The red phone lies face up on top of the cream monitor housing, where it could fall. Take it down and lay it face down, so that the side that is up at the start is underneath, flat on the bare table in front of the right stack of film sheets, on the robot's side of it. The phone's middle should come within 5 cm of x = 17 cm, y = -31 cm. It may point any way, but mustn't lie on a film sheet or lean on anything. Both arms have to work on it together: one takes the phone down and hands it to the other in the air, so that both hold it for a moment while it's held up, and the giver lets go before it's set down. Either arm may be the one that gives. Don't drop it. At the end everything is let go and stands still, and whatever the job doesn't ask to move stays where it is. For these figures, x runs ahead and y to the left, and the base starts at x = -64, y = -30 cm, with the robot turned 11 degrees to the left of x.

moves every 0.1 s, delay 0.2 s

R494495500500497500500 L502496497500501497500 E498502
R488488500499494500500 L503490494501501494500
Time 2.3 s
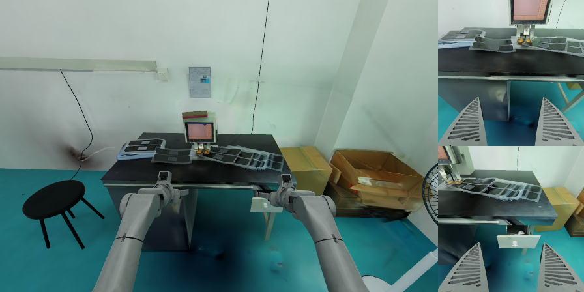C530 R569664413504568574600501494119e555604266 L449660412498565576600501502119e439604265 E500530

R477476500499488499500 L505483488501502489500
R469466502499484499500 L509478484501504485500
R467459502499482498500 L510473481501504483500
R466456502499481498500 L510471479502504482500
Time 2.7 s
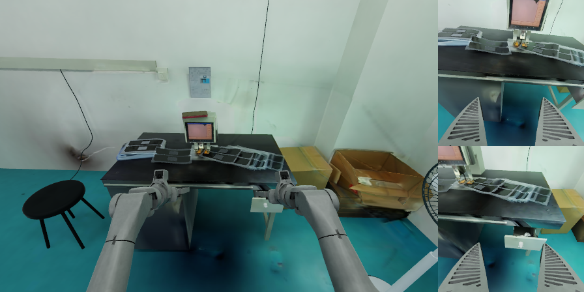C530 R561658413495569572600501506119e559604267 L451654409508564577599489499119e437605262 E500530

R465454503499480498500 L511470479502505481500
R466454503499480498500 L512471478501505481500
R467453504499480498500 L512470479501505481500
R468453504500481498500 L512470479502505481500
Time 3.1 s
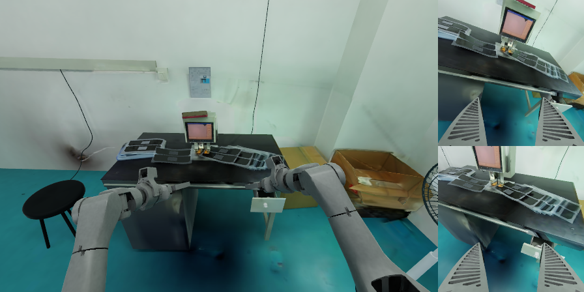C530 R545643412476571566594500534119e571601276 L455642401529557577593463492119e435605255 E500530

R469453505500481498500 L512470480502504481500
R468455504499481498500 L513470479501504481500
R469453506499481498500 L513470479501505481500e494499490
R469452506500481498500 L513469480502505481500e492498490
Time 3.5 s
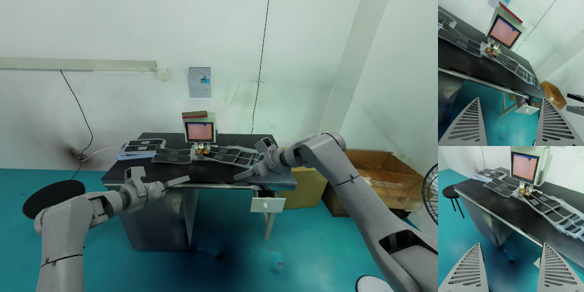C530 R528626411459573555580500559119e582592291 L459628393548544576578439485119e433605251 E500530

R469450507501481498500 L508473480501504482500
R467449507500481498500 L510472479501504481500
R466448507500481499500 L512470479501505480500
R466446508500481499500 L511472479501505481500
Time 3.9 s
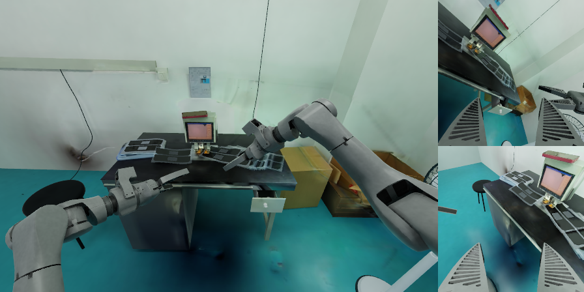C530 R513611409447575539560500580119e586576306 L463615385563526574557421478119e432605247 E500530

R464448506500481499500e487443534 L507476480501504482500
R463447506501481500500e480442530 L508475480501504481500
R471453508502485500500 L509474481501504482500
R476462506501488500500 L508477482500504484500
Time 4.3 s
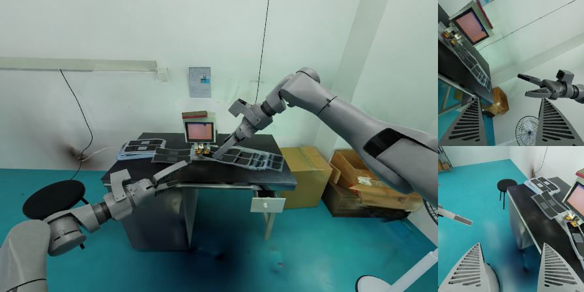C530 R498595409440577521536502593119e582556320 L468601377572503569531409472119e430604243 E500530

R485479502500493500500 L505484486500503488500e493497489
R492488502501496500500e498482505 L504491490500502492500
R497497500e505489502 L500498496500500497500
R503494506
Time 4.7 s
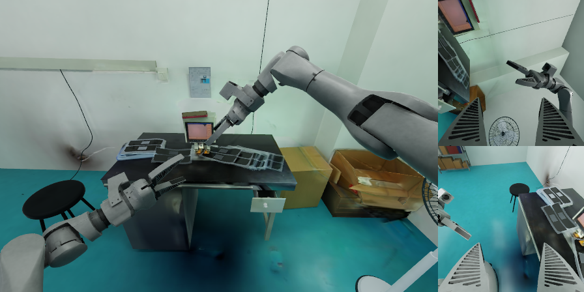C530 R490583409437577512522503598119e575543326 L471592370575487565510405470119e429604240 E500530

R502498503
hold
hold
B505499502
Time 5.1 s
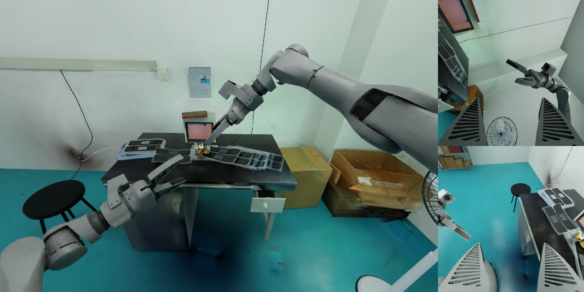C530 R490582410438577512521502598119e575541326 L470592370574486565508405470119e429604239 E500530

B510497504
B514495506
B518493507
B519492507
B520492507
B520492507
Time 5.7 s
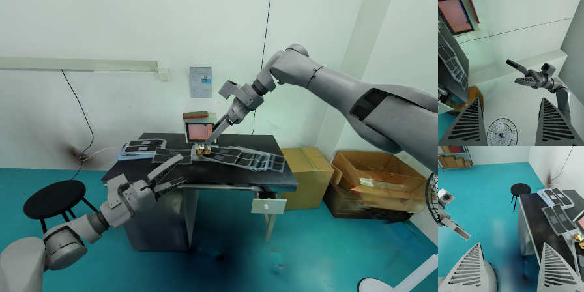C530 R490582410438577512521502598119e576541326 L470591370574485565508405470119e428604238 E500530

B520492507
B521491507
B521491507
B521491507
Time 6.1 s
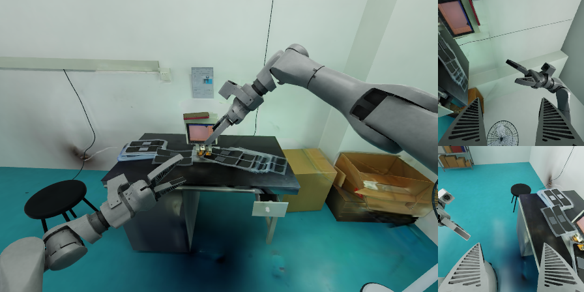C530 R490582410438577512521502598119e576541326 L470591370574485565508405470119e429604238 E500530

B521491507
B520491507
B520492507
B520492507
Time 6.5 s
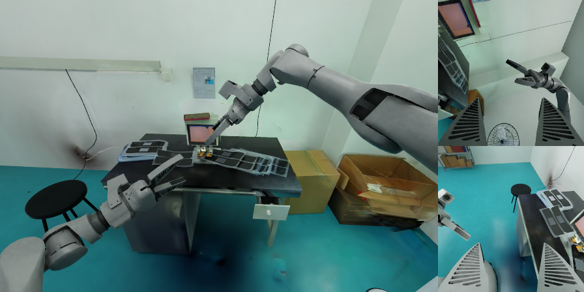C530 R490582410438577512521502598119e575541326 L470591370574485565508405470119e428604238 E500530

B520492507
B520491507
B520491507
B520491507
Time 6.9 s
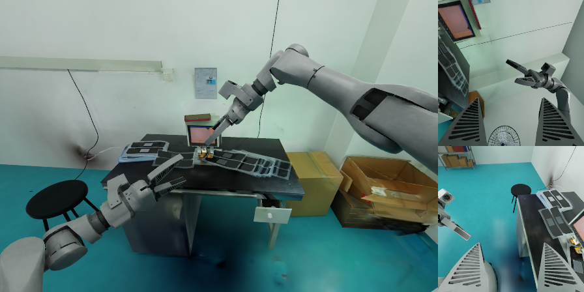C530 R490582410438577512521502598119e576541326 L470591370574485565508405470119e429604238 E500530

B520491507
B520491507
B521492507
B521492507
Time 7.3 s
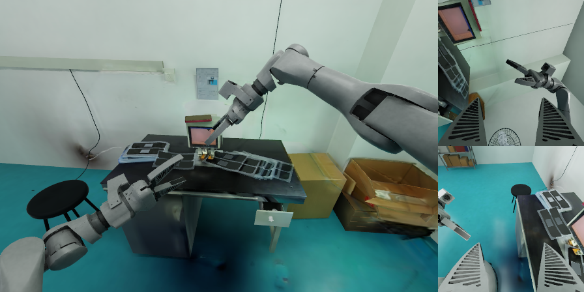C530 R490582410438577512521502598119e576541326 L470591370574485565508405470119e428604238 E500530

B521492507
B520491507
B520491508
B520491508
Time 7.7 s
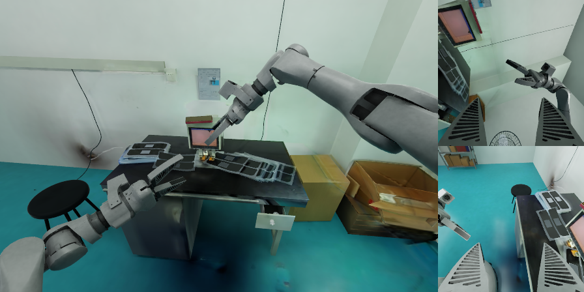C530 R490582410438577512521502598119e576541326 L470591370574485565508405470119e429604238 E500530

B520491507
B520491507
B520491507
B520491507
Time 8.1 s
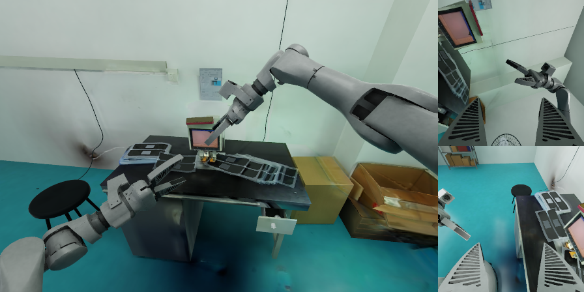C530 R490582410438577512521502598119e576541326 L470591370574485565508405470119e429604238 E500530

B520492507
B520492507
B520492507
B520491507
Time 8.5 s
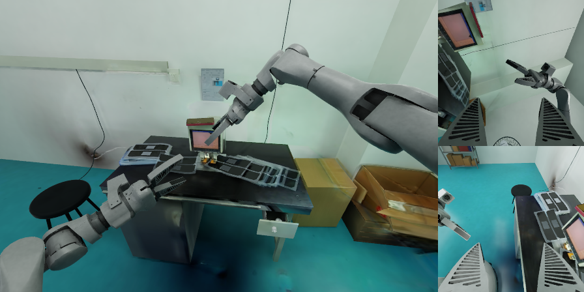C530 R490582410438577512521502598119e576541326 L470591370574485565508405470119e429604238 E500530

B521491507
B521491507
B521491507
B520491507
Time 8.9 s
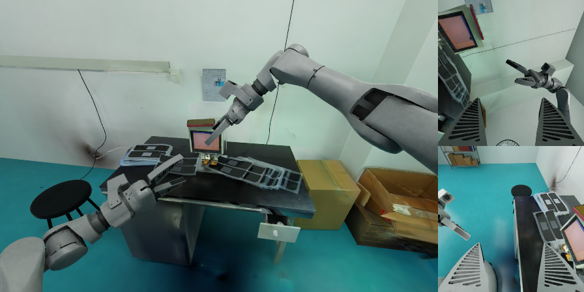C530 R490582410438577512521502598119e576541326 L470591370574485565508405470119e429604238 E500530

B520491507
B520491507
B520491507
B520492507
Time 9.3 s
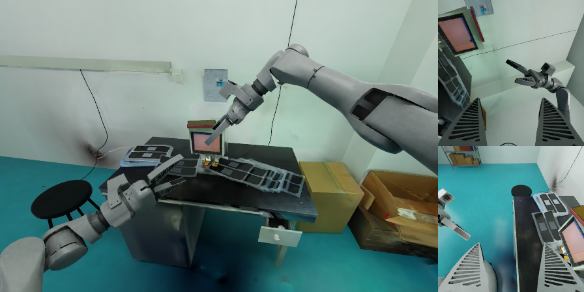C530 R490582410438577512521502598119e576541326 L470591370574485565508405470119e429604238 E500530

B520492507
B520492507
B520491507
B520491507
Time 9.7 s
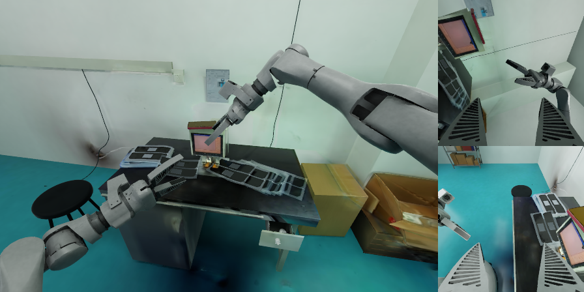C530 R490582410438577512521502598119e576541326 L470591370574485565508405470119e429604238 E500530

B520491507
B520491507
B520491507
B520491507
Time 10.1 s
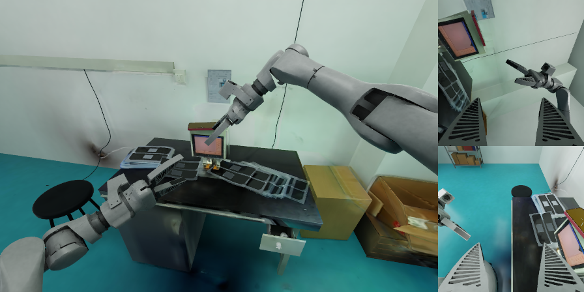C530 R490582410438577512521502598119e576541326 L470591370574485565508405470119e429604238 E500530

B520491507
B520491507
B520491507
B520491507
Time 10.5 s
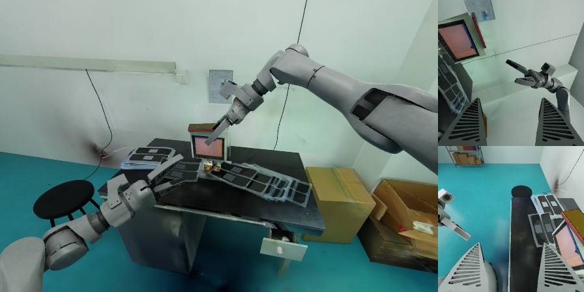C530 R490582410438577512521502598119e576541326 L470591370574485565508405470119e429604238 E500530

B520491507
B520491508
B520492507
B520492507
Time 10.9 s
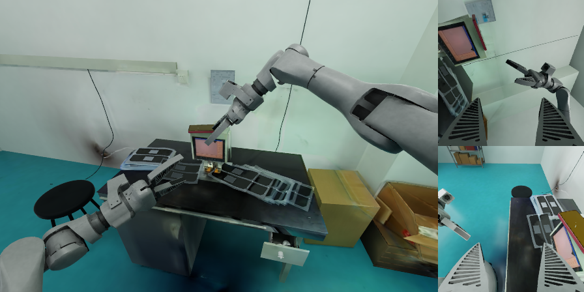C530 R490582410438577512521502598119e576541326 L470591370574485565508405470119e428604238 E500530

B520492507
B520491507
B520491507
B520491507
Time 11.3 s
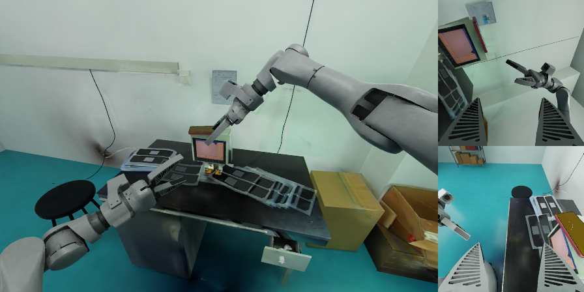C530 R490582410438577512521502598119e576541326 L470591370574485565508405470119e429604238 E500530

B520491507
B520491507
B520491507
B520491508
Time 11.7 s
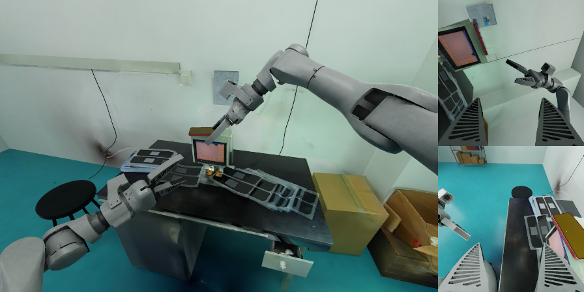C530 R490582410438577512521502598119e576541326 L470591370574485565508405470119e429604238 E500530

B520491508
B520491507
B520491507
B520491507
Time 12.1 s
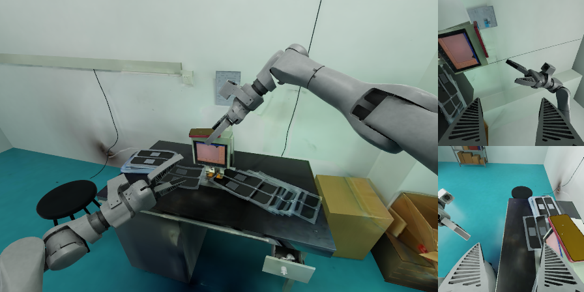C530 R490582410438577512521502598119e576541326 L470591370574485565508405470119e429604238 E500530

B520491507
B520491507
B520491507
B520491507
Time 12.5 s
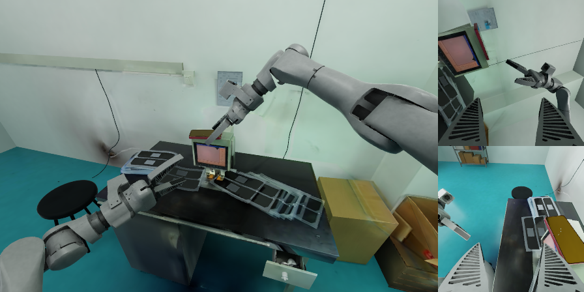C530 R490582410438577512521502598119e576541326 L470591370574485565508405470119e429604238 E500530

B520491507
B520491507
B520491507
B520491507
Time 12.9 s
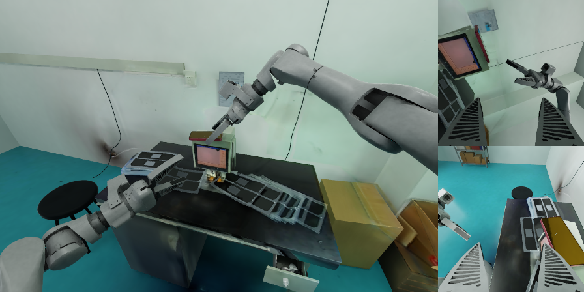C530 R490582410438577512521502598119e576541326 L470591370574485565508405470119e429604238 E500530

B520491507
B520491507
B520491507
B520491507
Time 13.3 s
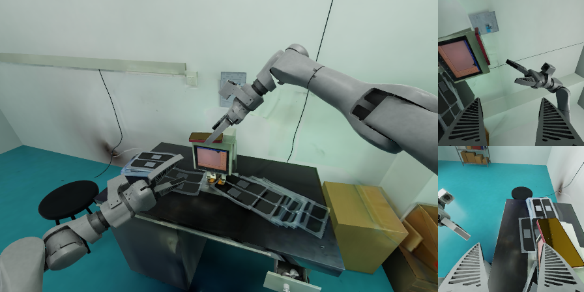C530 R490582410438577512521502598119e576541326 L470591370574485565508405470119e429604238 E500530

B520491507
B520491507
B520492507
B520492507
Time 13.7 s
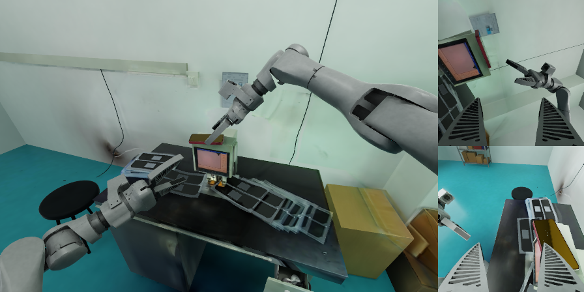C530 R490582410438577512521502598119e576541326 L470591370574485565508405470119e429604238 E500530

B520491507
B520491507
B520491507
B520491507
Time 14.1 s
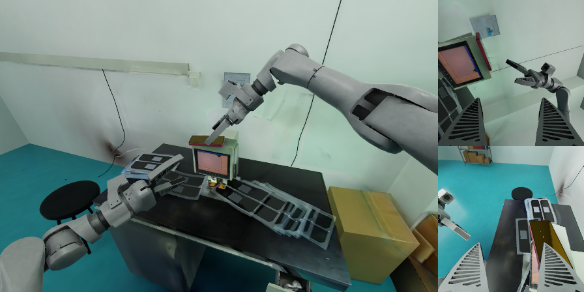C530 R490582410438577512521502598119e576541326 L470591370574485565508405470119e429604238 E500530

B520491507
B520491508
B520491507
B520491507
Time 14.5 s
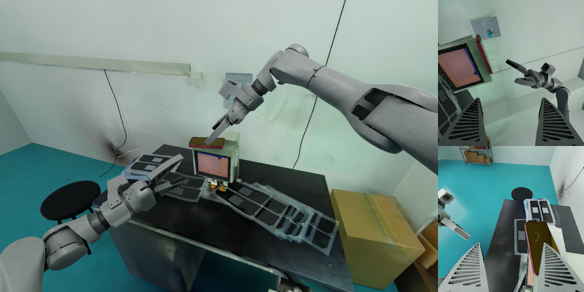C530 R490582410438577512521502598119e576541326 L470591370574485565508405470119e429604238 E500530

B520491507
B520491507
B520491507
B520491507
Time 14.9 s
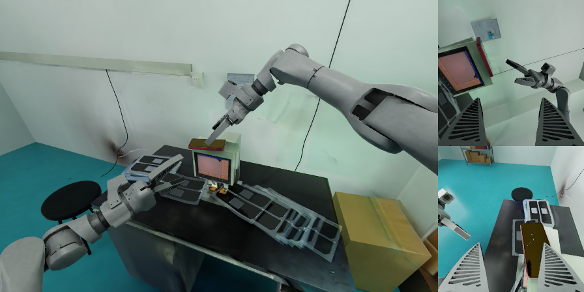C530 R490582410438577512521502598119e576541326 L470591370574485565508405470119e429604238 E500530

B519491507
B519491507
B519491507
B520491508
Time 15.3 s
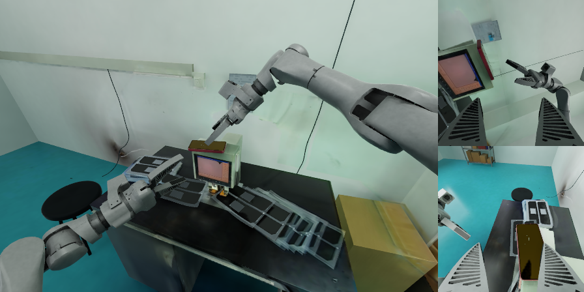C530 R490582410438577512521502598119e576541326 L470591370574485565508405470119e429604238 E500530

B520491507
B520491507
B520491507
B520491507
